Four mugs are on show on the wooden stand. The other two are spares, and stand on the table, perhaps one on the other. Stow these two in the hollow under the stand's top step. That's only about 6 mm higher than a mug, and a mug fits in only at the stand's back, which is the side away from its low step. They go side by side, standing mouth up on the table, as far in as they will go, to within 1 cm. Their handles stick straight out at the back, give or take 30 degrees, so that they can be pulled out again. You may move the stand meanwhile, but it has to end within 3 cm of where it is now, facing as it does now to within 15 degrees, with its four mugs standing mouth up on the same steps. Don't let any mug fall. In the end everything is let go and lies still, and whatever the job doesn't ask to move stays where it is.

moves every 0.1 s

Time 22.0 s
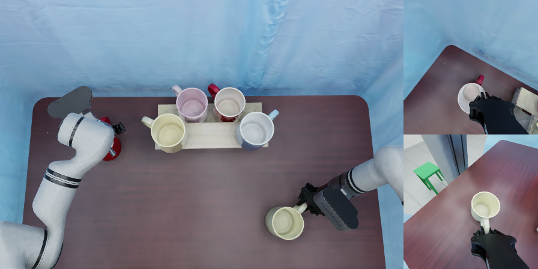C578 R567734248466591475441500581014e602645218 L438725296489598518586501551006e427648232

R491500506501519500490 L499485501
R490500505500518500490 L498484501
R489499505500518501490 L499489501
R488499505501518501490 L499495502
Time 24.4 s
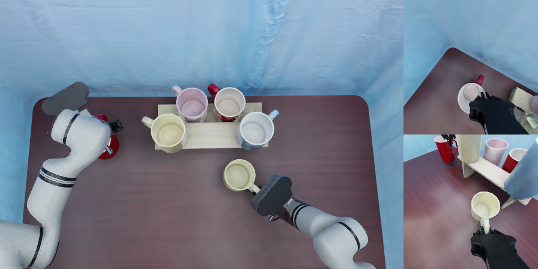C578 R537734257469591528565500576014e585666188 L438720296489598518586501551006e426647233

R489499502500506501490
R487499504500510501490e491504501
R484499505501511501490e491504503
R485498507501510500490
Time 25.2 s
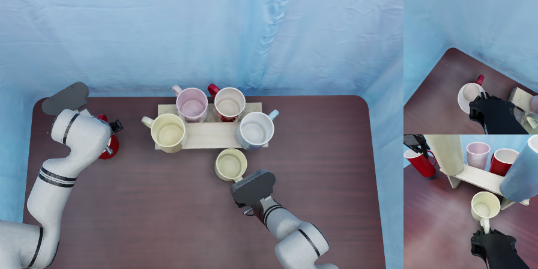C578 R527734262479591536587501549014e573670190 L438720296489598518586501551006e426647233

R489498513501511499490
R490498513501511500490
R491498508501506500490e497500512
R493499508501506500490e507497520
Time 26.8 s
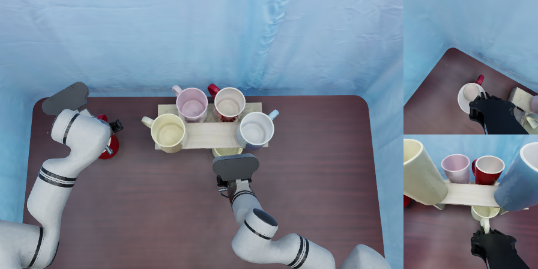C578 R520734272495591541599500512014e570665215 L438720296489598518586501551006e426647233

R499499506501502499490
R496498505501502500490e501493514
R497498505501503500490e502491518
R498498506501502500490
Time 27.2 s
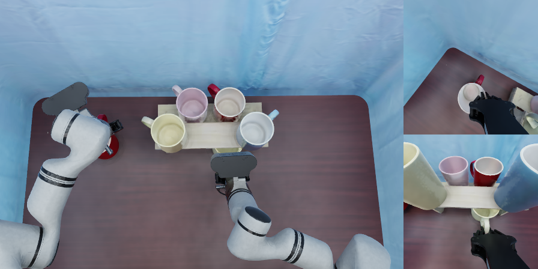C578 R519733274497591542600500508014e570663220 L438720296489598518586501551006e426647233

R498499506501502500490
R497499505500503500490e499492515
R496498505e499489518
R498498506501501499490
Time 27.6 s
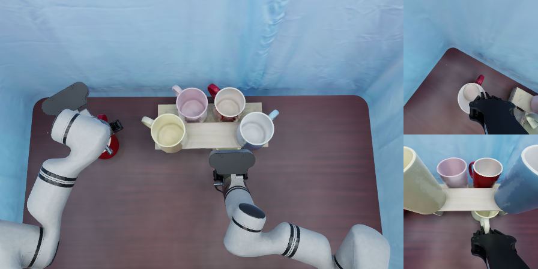C578 R518733275498591542600500504014e569661224 L438720296489598518586501551006e426647233

R499499506501503500490
R498499504e500491514
R499499503e502490513
R500498504
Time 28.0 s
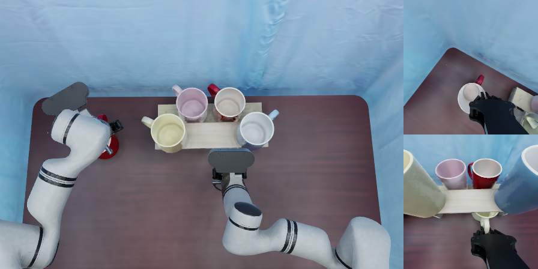C578 R518734276499591542600501502014e569659227 L438720296489598518586501551006e426647233

R500499502
hold
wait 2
R500499501500500500516
R500499501500500500516
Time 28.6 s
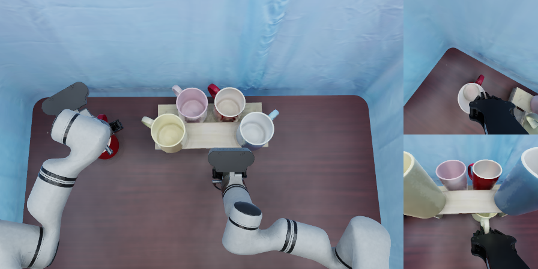C578 R517733276499591542600501502020e569658228 L438720296489598518586501551006e426647233

R501500500500500500512
hold
hold
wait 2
R500495497 L503499496500508500496
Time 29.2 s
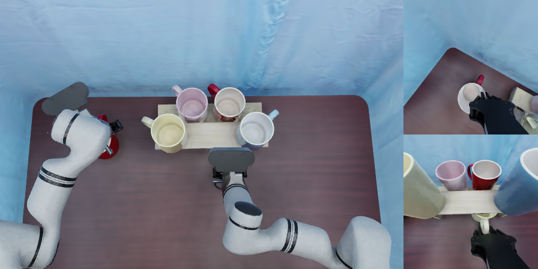C578 R518733276499591542600500502028e569658228 L438720296489598519587500549006e426647233

R500490494 L506499491500516500496
R501487494499500499500e503489513 L505501487499518500496
R501487495e504485517 L504501486499517500496
R503486497499497499500 L505500486500517500496
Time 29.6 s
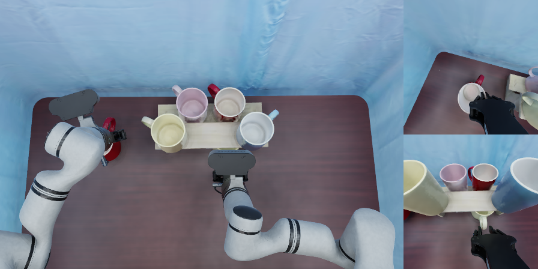C578 R518728273499591541600500503028e570655232 L441719292495598521597500525006e421649229

R505488495498495500500 L505501486500517500496
R508488496498495500500 L504501486499517500496
R509489496497495499500 L504501486499517500496
R512492497497495499500 L505500486500516500496
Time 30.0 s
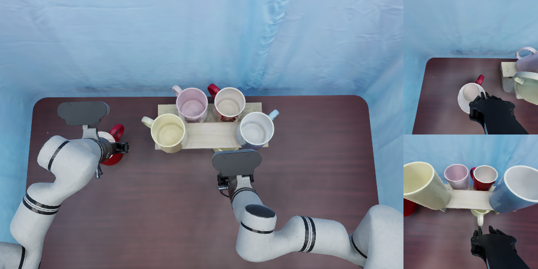C578 R520723271496593537599500511028e575652233 L443719286500598521600500499006e417651225

R513494498499495500500 L506501486500515501496
R515497498500496501500 L506501487499515501496
R515498499501497501500 L506501487499515500496
R516499500502497500500 L505500487500514500496
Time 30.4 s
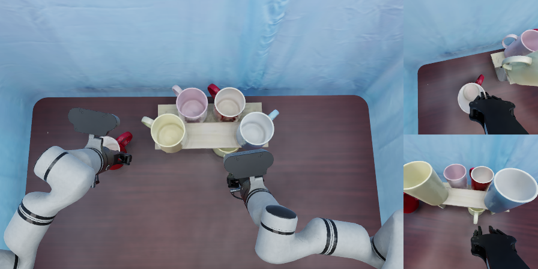C578 R526722270493592537598501518028e583650231 L446719281504598520597501476006e413651222

R516499500503496500500 L506500487500514500496
R516499501503496501500 L507500487500514500496
R516499501503497501500 L506500488500513500496
R516499502505497501500 L507501488499513500496e499504494
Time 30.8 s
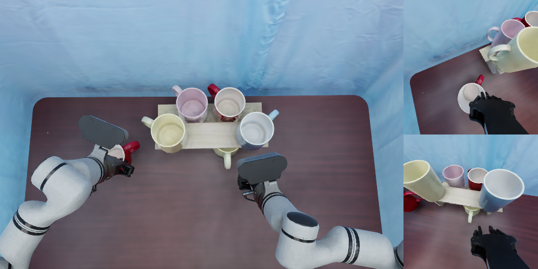C578 R532721270489590541597501524028e592648227 L449719276508598519590501456006e411652220

R515499503506496501500 L507501488500513500496e500504495
R516499503506496501500 L509501487500511499496
R515499503506496501500 L509501487499511500496
R510499501503498500500 L509500489500511500496
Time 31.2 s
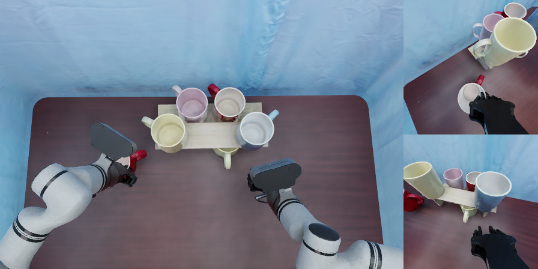C578 R537721271485587547596500529028e600646220 L452719271512598517581501441006e410652218

R504500501 L509500489500511500496
L509501489499510500496
L509501489500509500496
L510500489500509500496
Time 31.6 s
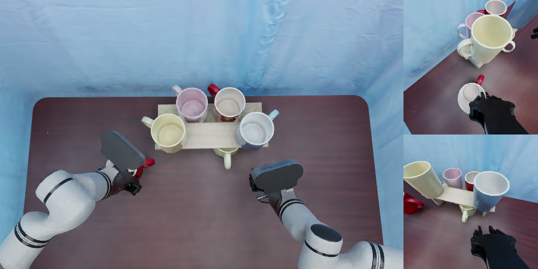C578 R538721271485587548596500530028e601645220 L456719267514598515572501430006e410653217

L510501489500509500496
L510501490500509500496
L511501489499508500496
L512500490499509500496
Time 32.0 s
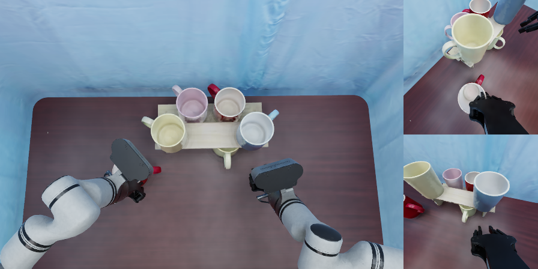C578 R538721271485587548596500530028e601645220 L459720263515598513562501422006e410653217

L513500490500510499496
L513500490500510499496
L513501490500510500496
L514500491500511500496
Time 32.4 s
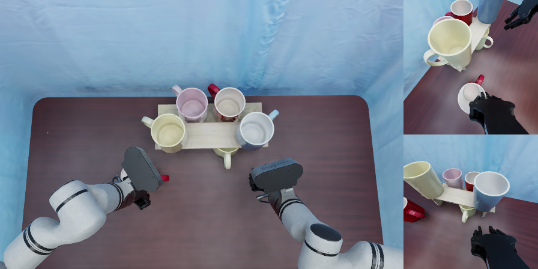C578 R538721271485587548596500530028e601645220 L463720259517598511552501415006e410653218

L514500491500512499496
L514500492499513499496
L515501493499513500496
L516501494500514500496e509501506
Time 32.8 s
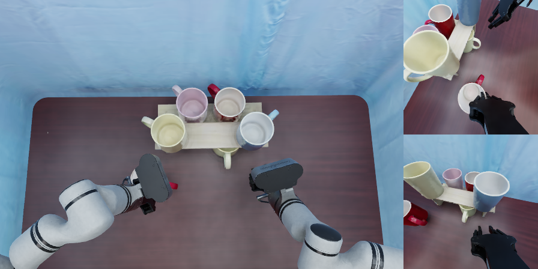C578 R537721271485587548596500530028e600645220 L469720256518598507533501406006e412652220

L517500494500516499496
L516500496499517499496
L516501499500517500496
L516501501500518500496
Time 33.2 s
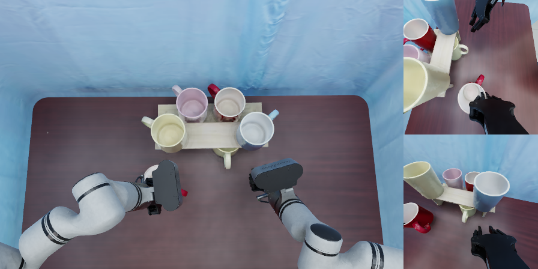C578 R537721271485587548596500530028e601645220 L474720255520598502508501400006e416650225

Re502496502 L516500502499519499496
Re502495503 L515500505500517499496
L514500505500516500496
L510500503499510500496
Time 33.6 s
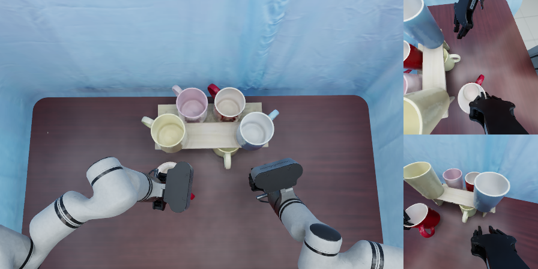C578 R537721271485587548596500530028e601645220 L479721257519598497484500401006e420647230

L510499503500509499496
L510500503500511499496
L511500503500511500496
L509501503499510500496
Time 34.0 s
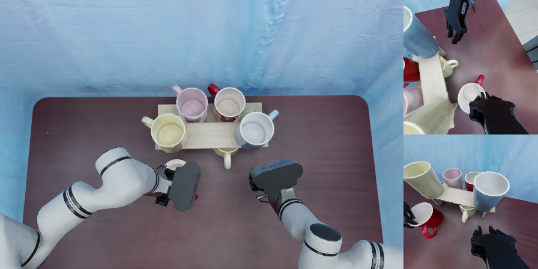C578 R538721271486587548596500530028e601644221 L481721259519598494469500405006e423645234

L509501503499509499496
L508501503500507499496
L508501502500507500496
L506501500499505500496
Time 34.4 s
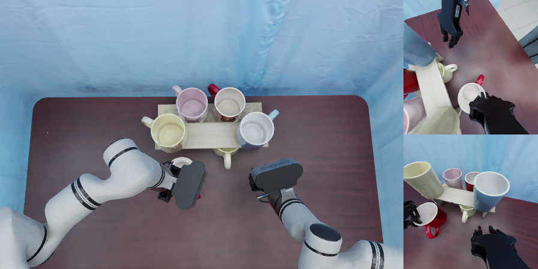C578 R537721271485587548596500530028e601644221 L483721260518598492459500409006e427644236

L505502499
L504503499500502499496
L504504500500503500496
L503504500500503500496
